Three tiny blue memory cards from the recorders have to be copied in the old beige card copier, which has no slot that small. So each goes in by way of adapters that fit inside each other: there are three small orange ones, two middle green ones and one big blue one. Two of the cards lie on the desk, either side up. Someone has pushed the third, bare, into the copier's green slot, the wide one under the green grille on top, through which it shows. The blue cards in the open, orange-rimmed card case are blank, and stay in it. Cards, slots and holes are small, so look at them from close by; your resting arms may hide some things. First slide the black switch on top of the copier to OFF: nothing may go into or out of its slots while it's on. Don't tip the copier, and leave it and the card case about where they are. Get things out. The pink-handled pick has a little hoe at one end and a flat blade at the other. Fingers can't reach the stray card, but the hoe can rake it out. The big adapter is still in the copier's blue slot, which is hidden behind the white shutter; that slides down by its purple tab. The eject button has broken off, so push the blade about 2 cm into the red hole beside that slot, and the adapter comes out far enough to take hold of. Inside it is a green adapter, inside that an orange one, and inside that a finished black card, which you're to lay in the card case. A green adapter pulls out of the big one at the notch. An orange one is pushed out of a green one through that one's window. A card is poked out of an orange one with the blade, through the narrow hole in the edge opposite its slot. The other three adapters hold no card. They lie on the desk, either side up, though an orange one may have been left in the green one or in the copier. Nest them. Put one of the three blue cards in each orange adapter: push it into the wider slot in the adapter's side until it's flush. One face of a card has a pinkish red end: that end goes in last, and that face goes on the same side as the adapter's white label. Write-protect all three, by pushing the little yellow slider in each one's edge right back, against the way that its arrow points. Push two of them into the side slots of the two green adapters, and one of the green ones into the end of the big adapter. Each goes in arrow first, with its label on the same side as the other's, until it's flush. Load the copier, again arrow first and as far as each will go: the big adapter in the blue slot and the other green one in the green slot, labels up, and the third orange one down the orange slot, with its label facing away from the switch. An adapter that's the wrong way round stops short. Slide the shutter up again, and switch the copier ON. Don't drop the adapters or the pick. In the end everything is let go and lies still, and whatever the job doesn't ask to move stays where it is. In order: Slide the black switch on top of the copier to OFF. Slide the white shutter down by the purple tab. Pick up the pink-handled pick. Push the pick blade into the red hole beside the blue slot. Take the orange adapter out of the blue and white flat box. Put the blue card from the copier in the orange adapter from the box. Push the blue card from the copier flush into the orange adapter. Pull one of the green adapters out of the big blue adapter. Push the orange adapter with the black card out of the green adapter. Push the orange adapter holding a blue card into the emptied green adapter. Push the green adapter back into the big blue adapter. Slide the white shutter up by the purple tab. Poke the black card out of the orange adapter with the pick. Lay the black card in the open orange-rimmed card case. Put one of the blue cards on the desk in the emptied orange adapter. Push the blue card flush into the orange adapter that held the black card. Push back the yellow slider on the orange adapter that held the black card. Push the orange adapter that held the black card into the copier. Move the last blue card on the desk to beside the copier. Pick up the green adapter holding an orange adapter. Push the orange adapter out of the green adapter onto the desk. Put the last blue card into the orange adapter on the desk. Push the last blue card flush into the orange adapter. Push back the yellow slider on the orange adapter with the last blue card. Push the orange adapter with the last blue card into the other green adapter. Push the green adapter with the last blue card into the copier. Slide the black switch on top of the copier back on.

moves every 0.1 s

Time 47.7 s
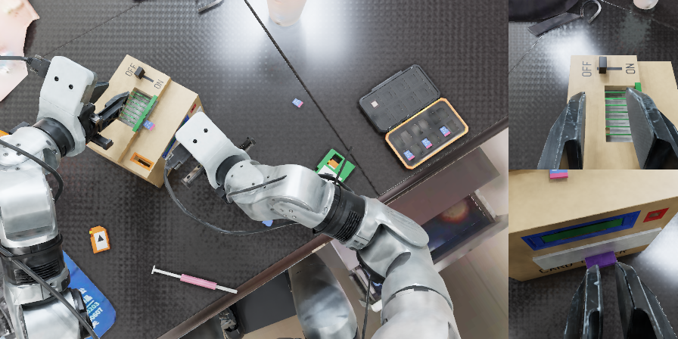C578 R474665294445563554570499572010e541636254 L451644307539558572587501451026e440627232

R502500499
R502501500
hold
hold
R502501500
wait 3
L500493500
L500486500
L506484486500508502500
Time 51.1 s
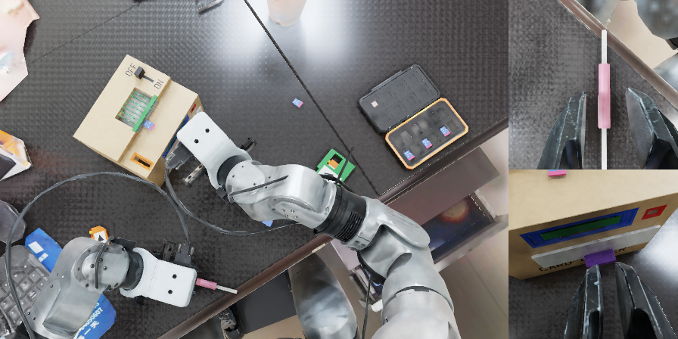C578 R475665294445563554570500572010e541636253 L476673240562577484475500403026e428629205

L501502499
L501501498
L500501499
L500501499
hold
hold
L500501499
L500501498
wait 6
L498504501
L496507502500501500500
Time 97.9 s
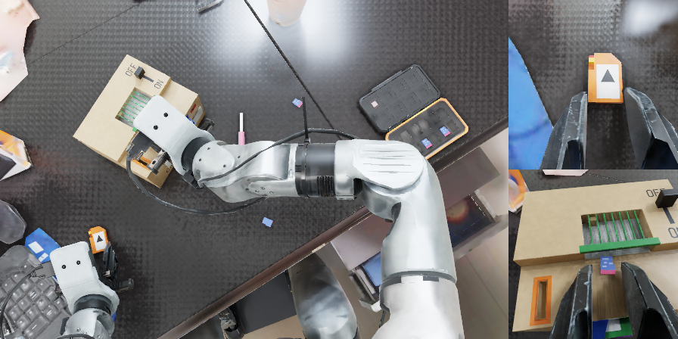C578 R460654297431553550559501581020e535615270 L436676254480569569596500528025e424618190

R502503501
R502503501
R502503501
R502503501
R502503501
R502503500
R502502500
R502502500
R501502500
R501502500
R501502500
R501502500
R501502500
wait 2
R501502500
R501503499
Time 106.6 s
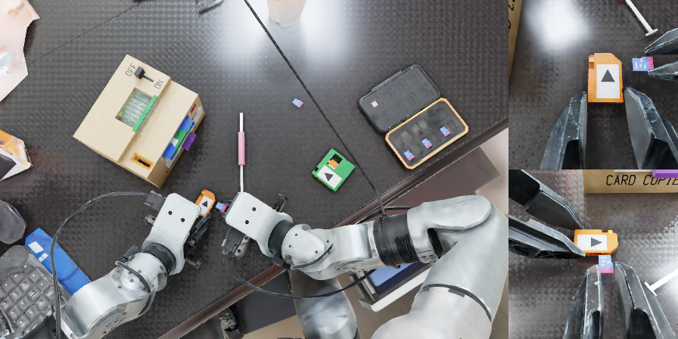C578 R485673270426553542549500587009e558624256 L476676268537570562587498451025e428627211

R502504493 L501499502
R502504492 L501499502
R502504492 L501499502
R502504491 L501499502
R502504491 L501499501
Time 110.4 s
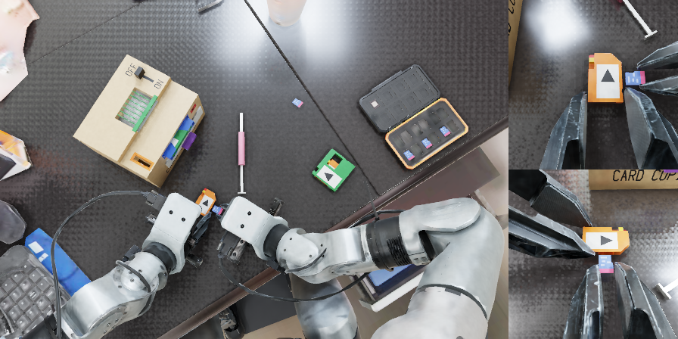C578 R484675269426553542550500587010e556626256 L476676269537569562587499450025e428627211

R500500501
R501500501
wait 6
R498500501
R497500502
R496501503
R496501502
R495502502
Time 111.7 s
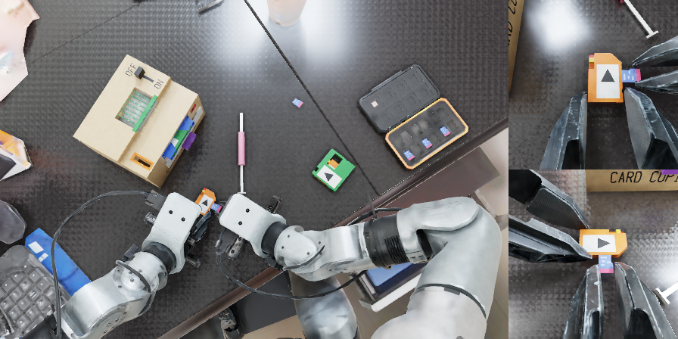C578 R483675269427553542550500587010e556626256 L476676269536569562587499451025e428627211

R495501503
R496500502
R498500501
hold
hold
R499500501500500500514
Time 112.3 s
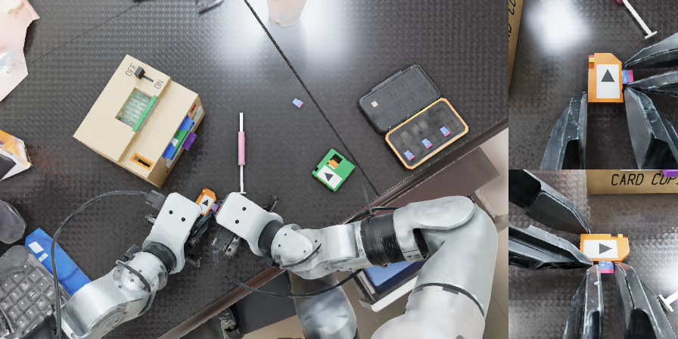C578 R482676270426553542550501587010e555626257 L476676269537569562587499450025e428627211

R499500501500500500507
hold
hold
hold
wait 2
R507499495
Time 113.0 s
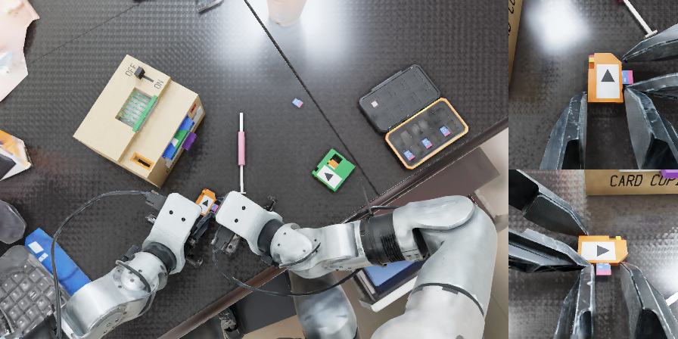C578 R482676270427553542550500587017e555626257 L476676269537569562587499450025e428627211

R513498491
R517496488
R516494487
R510495490
R504497493
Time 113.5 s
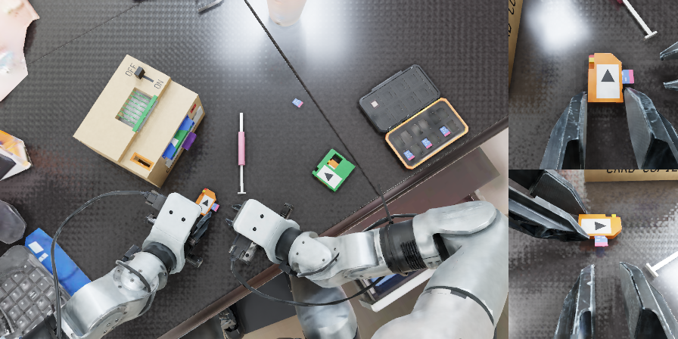C578 R488675267427554542550501587017e560624255 L476676269537569562587499450025e428627211

R500499496
R501500497
R501500497
R501500497
R501500497
R501500497
R501500497
R501500498
hold
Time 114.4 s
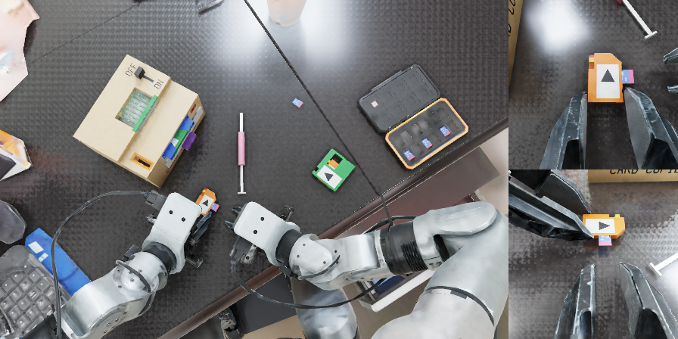C578 R488674266426553542550501587017e560624255 L476676269537569562587499450025e428627211

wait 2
L500504500
L499507500
L501507499500500501523
L502504498501499501523
L502502499501499501519
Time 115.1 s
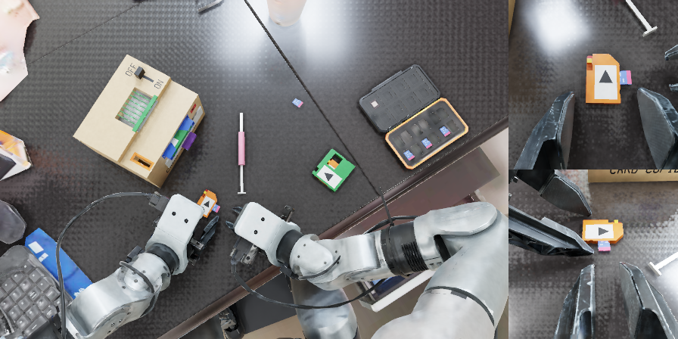C578 R488674266426553542550501587017e560624255 L477678268536569562587499451045e428628211

hold
L501500501503501499500
L502500502505501497500
L502500503507500496500
L500501504508500496500
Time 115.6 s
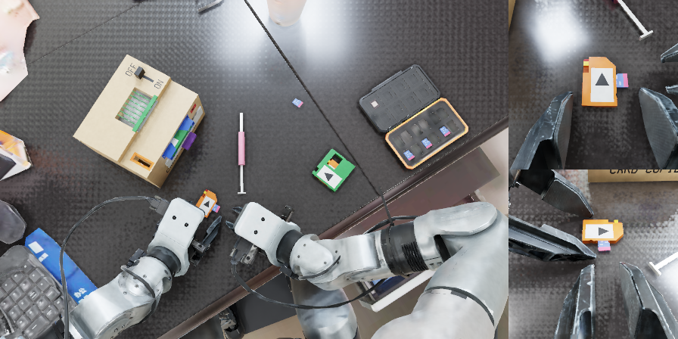C578 R488674266426553542550501587017e560624255 L478678269538565565587498450046e429629209

L501500505509500496500
L501500505509500496500
L501501504507500497500
L501502503506500498500
L501502501504501499500
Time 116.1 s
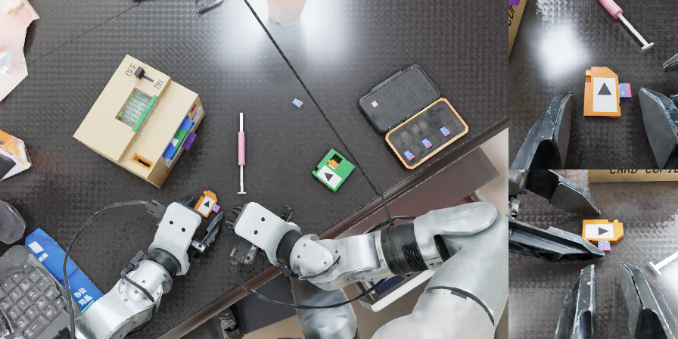C578 R488674266426553542550501587017e560624255 L478678271542555573587499451046e430631206

L500502500
L499502499
L499502499
L499502498
L499503498
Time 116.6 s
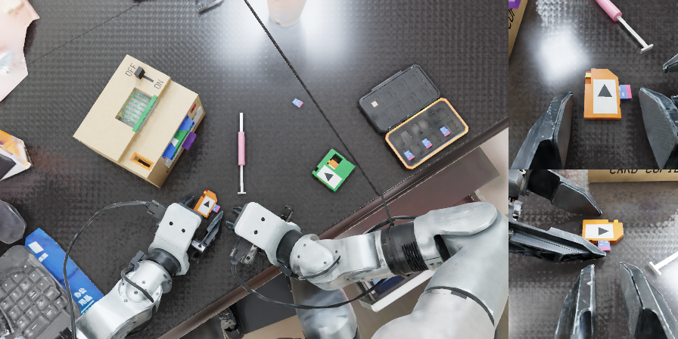C578 R488674266426553542550501587017e560624255 L478678271543553573587499450046e430632206

L500502499
L500502499
L500502499
L500502499
L499502499
L500502499
L500502499
L499502499
L499502499
L499502499
L499502499
L499502499
L499502499
L499502499
L499502499
L499502499
L499502499
L500502499
L499501499499499500460
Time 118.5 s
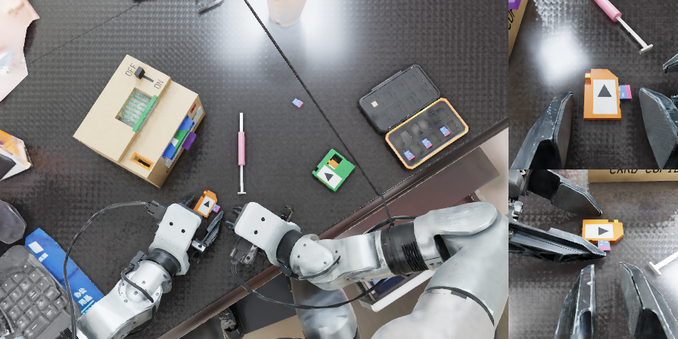C578 R488674266426553542550501587017e560624255 L479678271543553573587500450046e430632206

L499501500499499500460
L501501498499500500467
L501501498499500499475
L502501498499500499475
L501501498499500499475
L501501498
L502501498
L502498498
L502495498
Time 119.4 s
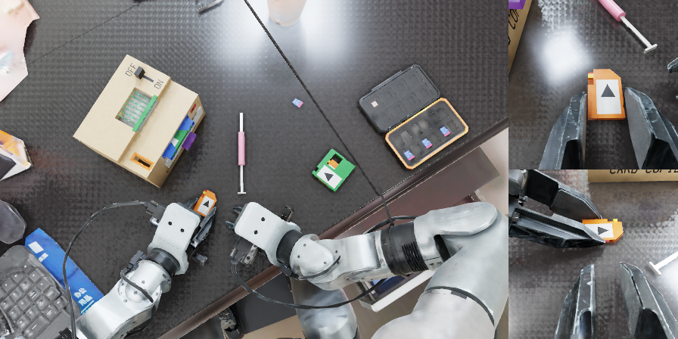C578 R488674266426553542550501587017e560624255 L478678271542553574587500450025e430632206

L502495498
L502495500
L502496501
L502496501
L502496502
L501496501
L501496501
L501496502
L502496502
L502496502
L501496502
L502496501
L502495502
L502496502
L502496502
L502496501
L502496501
L502496502
L502496502
L502496501
L502496502
L502496502
L502496501
L502496502
L502496502
R500496500500497499500 L502496501
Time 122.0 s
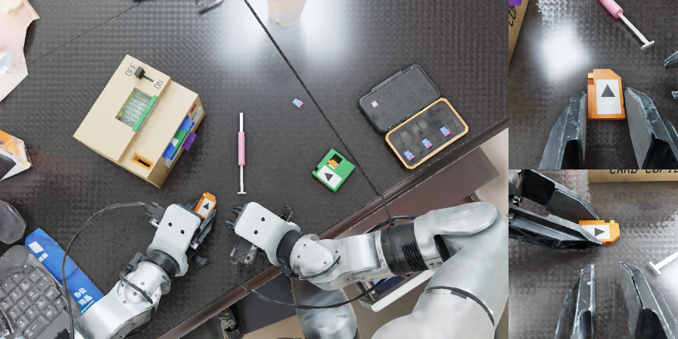C578 R488674266426553542550501587017e560623255 L478678270542555573587500450025e430631206

R501492500500494499500 L502496501
R501492497499484497500 L502490501500502499490
R501495494498477496500 L503483500500504499490
R503498493498468494513 L506483495501514498490
R505500492498463493513 L512483492502523496490
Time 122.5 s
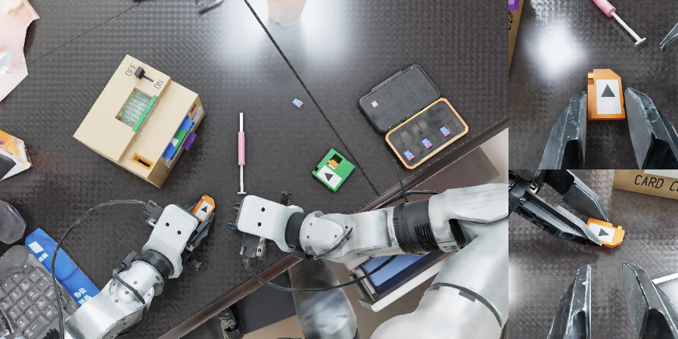C578 R489671266419557518520498598025e561616259 L478675269548557567581500442025e428628207

R507502494499462492508 L513487489502534496490
R507503494499464493500 L513491486502540498490
R507503496499470494500 L511494486502539498490
R505502498500474495500 L510496486502535498490
R503505500500482497500 L508500491502524498490
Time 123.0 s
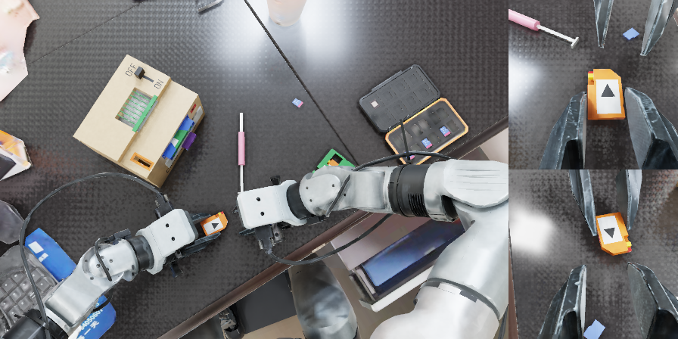C578 R491672263426564478472501596029e558611263 L482674262577555533541497409025e427624211

R502508502500489498500 L505503496502515498490
R501505504501495499500 L502501500503506498490
R501502504 L502497503503503498490
R500499504 L502494504503501498490
R499498504 L502494504
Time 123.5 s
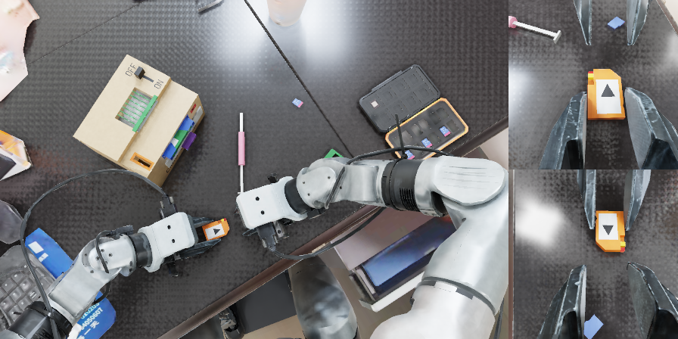C578 R492674263429565473465501594029e556612264 L482677261579555526533497406025e428626213

R499498504 L503493504503500498490
R499498504 L503493504503500498490
R499498504 L503493504503500498490
R499498504 L503492504503500498490
R498498504 L503492504503500498490
R499499503 L503493503502501498490
R499499503 L504493503502501498490
R499499502 L503493504502500498490
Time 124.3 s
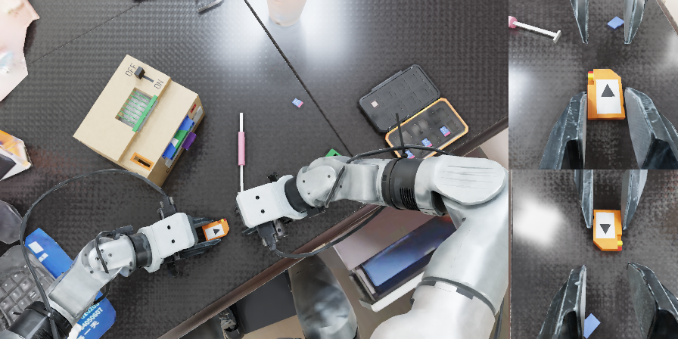C578 R492674263429565473465501594029e556612264 L482677260579555526533497406025e428626213

R499499502 L503493505503500498490
R498499501 L503492505503500498490
R498499501 L503492504503500498490
R498499501 L503492504503500498490
R498499501 L503492504503500498490
R498499501 L504493504502501498490
R499499501 L503493504502501498490
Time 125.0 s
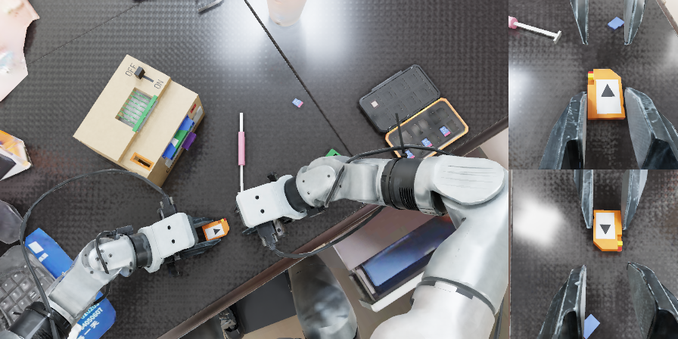C578 R492674263429565473465500594029e556612264 L482676261579555526533497406025e428626213

L503494504
L502494504
L502494504
L502494504
L502494504
L502494504
L502494504
L502495504
L501496503
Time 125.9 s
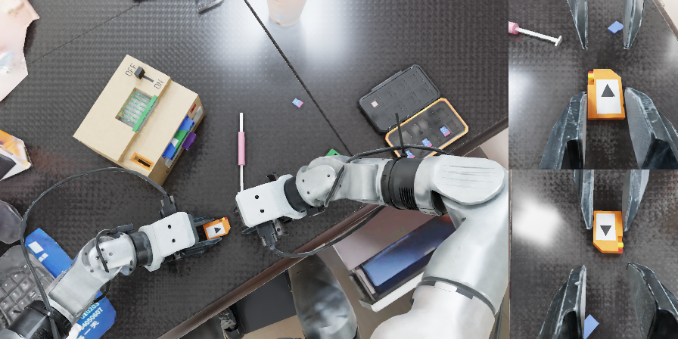C578 R491674263429565473465500594029e556612264 L483676261580554526532498405025e428626213

L501497502
L501497502
L500498502
L500498502
L500498502
L500498502
L500498502
L500498502
hold
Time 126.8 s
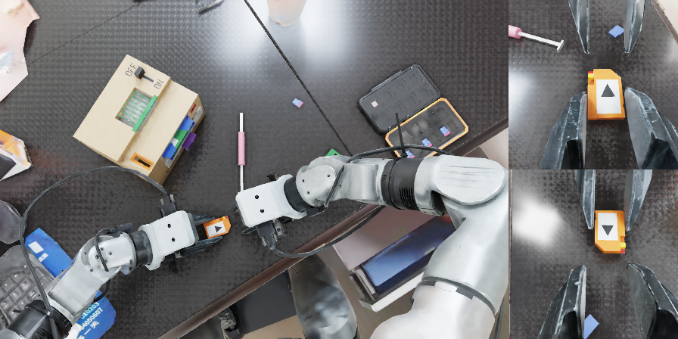C578 R491674263429565473465500594029e556612264 L483675261580554526532498405025e428626213

hold
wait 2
R497500499499501500500
R495500498
R493500497499502500500
R492500497
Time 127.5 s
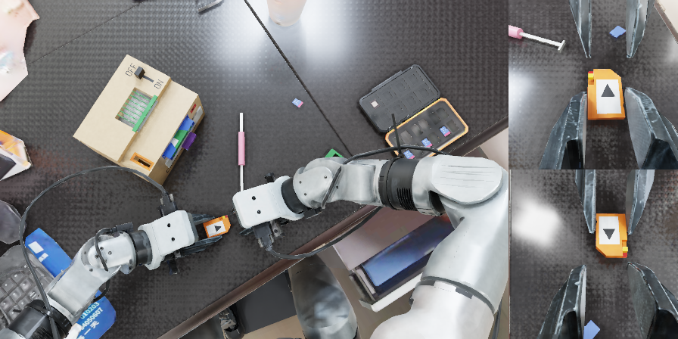C578 R490674263429565473466501594029e556612264 L483675262580554526532498405025e428625213

R494500498
R496500499
R498500499
hold
hold
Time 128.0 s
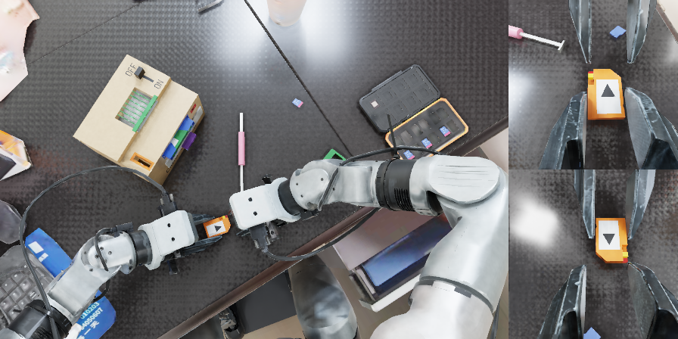C578 R489674262429565474466501594029e555612265 L483675262580554526532498405025e428626213

R497500499
R495500498
R494500498
R494500499
R494500498
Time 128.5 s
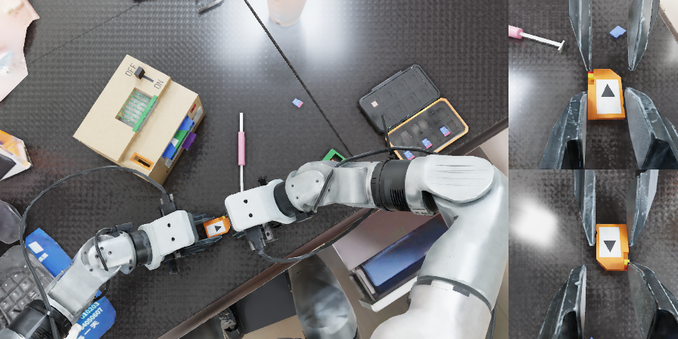C578 R488674262429565474466501594029e554613265 L483675262580554526532498405025e428626213

R495499498
R496499499
R495499499
R494499498
R495499498
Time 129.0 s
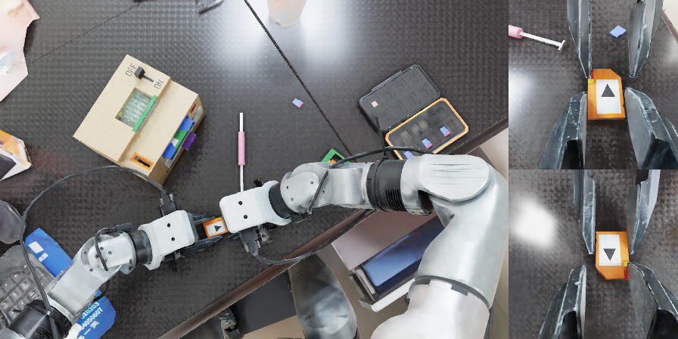C578 R486674261429565474466501594029e553613265 L483675262580554526532498405025e428625213

R495499498
R494499498
R494499498
R495498498
R496498498
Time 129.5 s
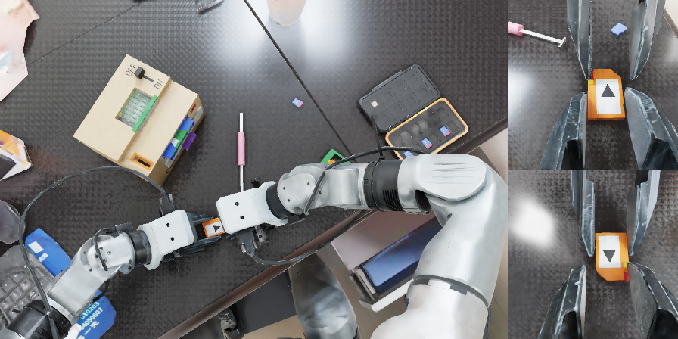C578 R485674261429566474467501594029e553613266 L482675262580554526533498405025e428625213

R498498498 L502499500
R500498499 L502499500
R502498500 L502499500
R503498500
R504499500
R505500501
R506501501
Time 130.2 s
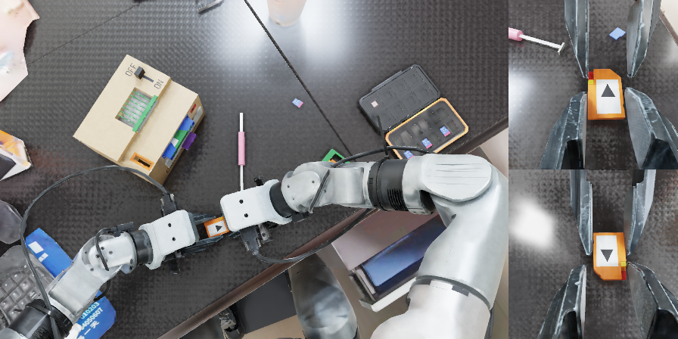C578 R486674262428565474467501594029e554613265 L483675262581553526532499405025e428626213

R506501501
R506501502
R505501502
R504501501
R503502500
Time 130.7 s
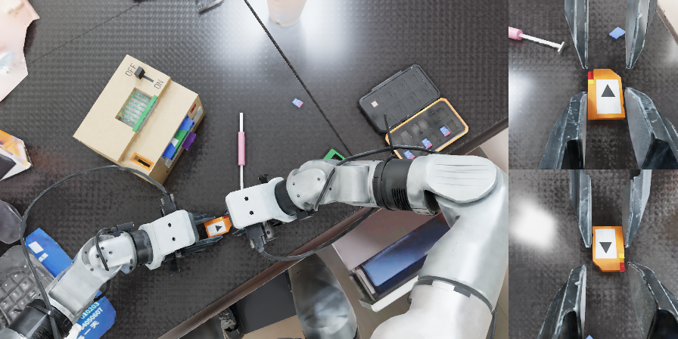C578 R488673263428565474467501595029e555612265 L483675262580553526532498405025e428626213

R502502499
R502502499
hold
hold
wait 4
R508497502 L500495499
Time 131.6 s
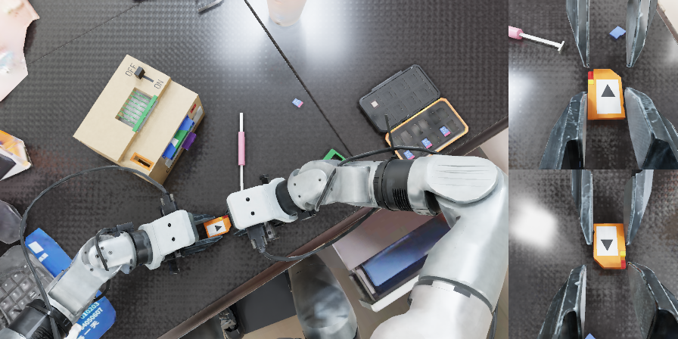C578 R489674263428565474467501594029e556612264 L483675262580554526532498405025e428625213

R515494505 L500490499
R524486502500505500500 L503487502500494500490
R526479496499509501500 L507486506500489499490
R524482491499513501500 L508497507500486499490
R516488488498513502500 L508508507500485499490
